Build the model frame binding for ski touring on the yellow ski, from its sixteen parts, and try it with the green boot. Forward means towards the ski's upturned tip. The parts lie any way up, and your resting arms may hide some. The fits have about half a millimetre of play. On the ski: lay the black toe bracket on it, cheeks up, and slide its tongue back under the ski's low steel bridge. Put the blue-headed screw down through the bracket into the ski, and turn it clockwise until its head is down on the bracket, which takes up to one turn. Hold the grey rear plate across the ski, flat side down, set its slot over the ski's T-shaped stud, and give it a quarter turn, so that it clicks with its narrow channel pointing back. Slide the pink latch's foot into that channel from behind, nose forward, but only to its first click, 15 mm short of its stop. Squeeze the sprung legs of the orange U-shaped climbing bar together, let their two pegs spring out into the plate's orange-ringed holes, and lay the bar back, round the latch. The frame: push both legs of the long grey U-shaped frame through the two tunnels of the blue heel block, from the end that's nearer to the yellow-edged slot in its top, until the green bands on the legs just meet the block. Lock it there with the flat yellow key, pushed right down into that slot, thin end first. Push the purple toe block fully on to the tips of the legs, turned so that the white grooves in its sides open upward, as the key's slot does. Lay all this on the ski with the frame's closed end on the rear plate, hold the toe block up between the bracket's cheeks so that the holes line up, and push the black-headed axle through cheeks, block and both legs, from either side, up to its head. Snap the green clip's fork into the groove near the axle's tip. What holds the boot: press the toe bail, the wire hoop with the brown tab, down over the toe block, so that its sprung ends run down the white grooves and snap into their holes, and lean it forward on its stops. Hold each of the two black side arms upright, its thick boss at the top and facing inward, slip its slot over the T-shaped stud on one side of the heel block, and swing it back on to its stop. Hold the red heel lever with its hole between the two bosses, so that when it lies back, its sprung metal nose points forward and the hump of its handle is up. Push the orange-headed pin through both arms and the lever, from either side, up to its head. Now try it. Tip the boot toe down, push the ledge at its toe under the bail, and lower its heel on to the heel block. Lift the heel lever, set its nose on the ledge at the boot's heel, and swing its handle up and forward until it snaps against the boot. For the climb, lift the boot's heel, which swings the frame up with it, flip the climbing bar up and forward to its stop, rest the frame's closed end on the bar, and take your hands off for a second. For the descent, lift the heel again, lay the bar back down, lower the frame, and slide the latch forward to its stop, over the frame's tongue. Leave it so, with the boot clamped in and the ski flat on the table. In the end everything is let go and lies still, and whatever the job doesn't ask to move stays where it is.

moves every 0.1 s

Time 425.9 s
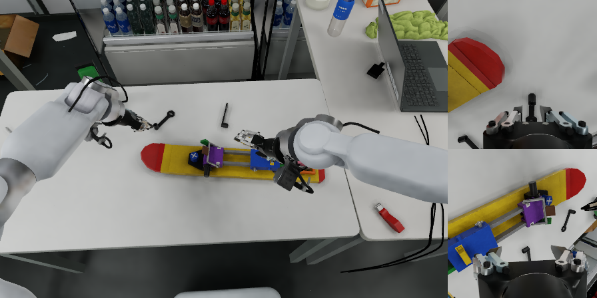C562 R517688355456577547421442522082e621598280 L440710387532587538421502562029e405611279

R502490479510487494500 L497498502
R502490479510487494500 L499499501
R501490480511486494500 L499499501
R501491479511486494500 L499498501
